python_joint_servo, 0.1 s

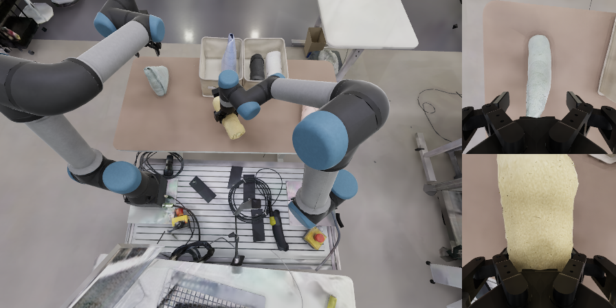R joints -143 -71 111 -131 -90 11, 345 24 75, -1 0 -100, 44 -90 0, 67. L joints -193 -77 95 -108 -90 -20, 586 407 226, 0 0 -100, 11 -99 0, 85. Camera -187 5 1000, 35 0 -94, 3 -100 1
right.servo_j([-2.488, -1.232, 1.943, -2.280, -1.569, 0.194])
right.gripper.move(0.067)
left.servo_j([-3.372, -1.345, 1.655, -1.885, -1.568, -0.343])
left.gripper.move(0.085)

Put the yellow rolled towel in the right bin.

right.servo_j([-2.489, -1.273, 1.914, -2.213, -1.570, 0.194])
right.gripper.move(0.027)
